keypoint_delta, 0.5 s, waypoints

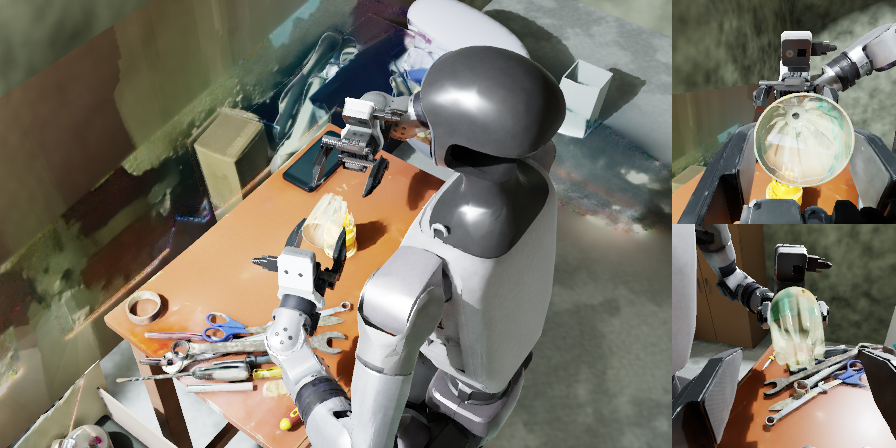R 0 872 836, -32 -1 -95, -95 1 32, 72. L -26 878 756, 29 -25 92, 95 0 -30, 52. Camera 1049, -1 75 66, 100 1 0

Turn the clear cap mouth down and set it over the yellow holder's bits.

R484501462493504503512504495 L500500500490500503510500497
